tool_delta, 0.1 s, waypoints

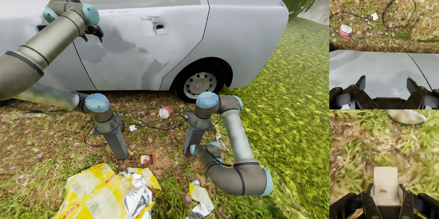R 455 1213 445, 17 93 33, 89 0 -46, 56. L -446 348 911, -3 89 45, -100 0 -7, 88. Camera 1248, 2 74 67, 100 -3 0

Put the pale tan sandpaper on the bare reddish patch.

R500500487500500500488
